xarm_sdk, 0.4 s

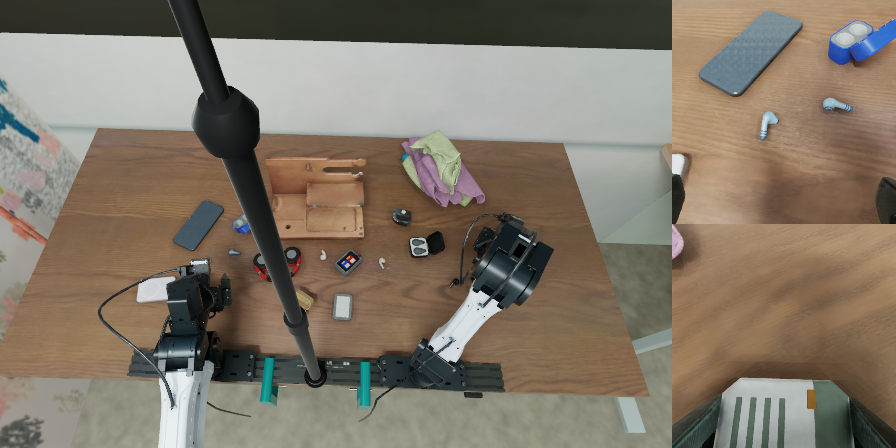R 382 -497 18, 70 -35 -62, -45 -90 -1, 55. L 185 285 110, 81 18 -55, 15 -98 -9, 91. Camera -152 -36 1001, 49 0 -87, 3 -100 1
right.set_servo_cartesian([382.3, -497.2, 17.8, -179.5, -51.5, -26.9])
right.set_gripper_position(512)
left.set_servo_cartesian([185.2, 285.1, 110.0, -170.7, -55.8, 1.2])
left.set_gripper_position(850)

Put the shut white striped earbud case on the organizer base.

right.set_servo_cartesian([382.2, -391.2, 89.2, -179.5, -53.0, -23.3])
right.set_gripper_position(466)
left.set_servo_cartesian([185.3, 285.1, 110.1, -170.6, -55.8, 1.2])
